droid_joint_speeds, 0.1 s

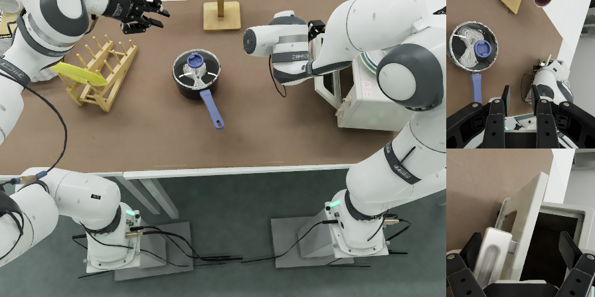R joints 6 9 25 -127 -70 107 45, 545 -327 133, 42 -76 -50, 23 -44 87, 87. L joints -19 -39 -3 -138 -45 127 -23, 420 167 381, 31 -66 -69, 29 -62 73, 32. Camera -234 23 988, 41 0 -91, -4 -100 -2

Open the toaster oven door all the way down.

[-0.05, 0.00, 0.05, 0.00, 0.01, -0.01, -0.02, 0.02, 0.00, 0.00, 0.00, 0.00, 0.00, 0.00, 0.00, 0.64]
